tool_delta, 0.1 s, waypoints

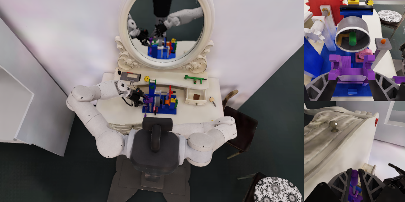R -36 1195 488, -73 42 53, -48 -88 3, 14. L -34 1163 609, 73 69 -6, -7 -1 -100, 44. Camera 1242, 1 88 47, 100 -1 0

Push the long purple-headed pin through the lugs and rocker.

R499501499500503501486 L500500500500500500456
